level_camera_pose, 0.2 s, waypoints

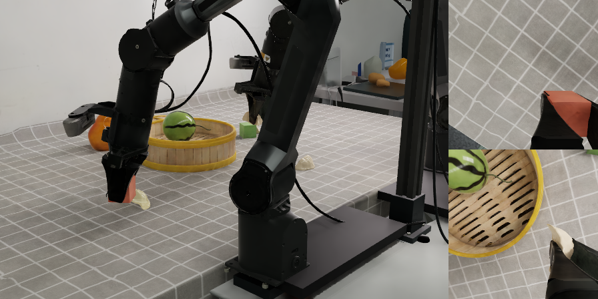R 74 308 1287, -21 96 16, 86 10 49, 16. L -162 323 868, -22 97 3, 12 0 99, 28. Camera 401, 0 28 96, 100 0 0
R519577572479596516586510549016 L460581467478597503512500599028

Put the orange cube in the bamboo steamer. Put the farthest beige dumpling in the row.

R518576571479596516586511550000 L460581467478597503513500599000
